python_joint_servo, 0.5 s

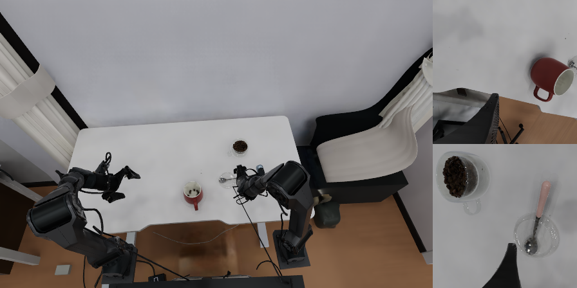R joints 39 104 -29 72 -24 44, 286 -173 142, 56 -1 -83, -82 -19 -55, 72. L joints 26 89 -39 -44 52 20, 260 289 220, 22 -50 -83, 49 -68 54, 99. Camera -163 -49 1139, 54 -2 -84, -7 -100 -2
right.servo_j([0.677, 1.819, -0.507, 1.258, -0.411, 0.770])
right.gripper.move(0.072)
left.servo_j([0.447, 1.554, -0.683, -0.762, 0.904, 0.344])
left.gripper.move(0.099)

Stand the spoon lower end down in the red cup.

right.servo_j([0.720, 1.984, -0.592, 1.341, -0.523, 0.828])
right.gripper.move(0.071)
left.servo_j([0.455, 1.556, -0.676, -0.779, 0.928, 0.354])
left.gripper.move(0.100)
